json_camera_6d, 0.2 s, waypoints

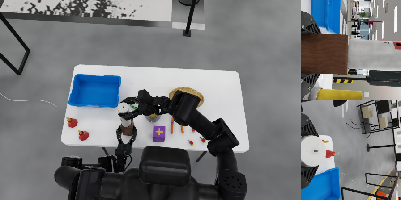R -144 47 1035, -86 14 49, 11 -88 46, 56. L -138 156 1264, 7 -90 43, 100 6 -3, 65. Camera 1298, 1 -44 -90
{"right": {"position": [-0.144, 0.047, 1.035], "rotation": [-0.497, -0.446, -0.744, 0.111, -0.883, 0.455], "gripper": 0.056}, "left": {"position": [-0.138, 0.156, 1.264], "rotation": [0.000, -0.430, -0.903, 0.998, 0.063, -0.030], "gripper": 0.065}}

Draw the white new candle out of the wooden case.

{"right": {"position": [-0.140, 0.028, 1.017], "rotation": [-0.474, -0.450, -0.757, 0.167, -0.890, 0.425], "gripper": 0.043}, "left": {"position": [-0.138, 0.156, 1.264], "rotation": [0.000, -0.429, -0.903, 0.997, 0.065, -0.031], "gripper": 0.051}}
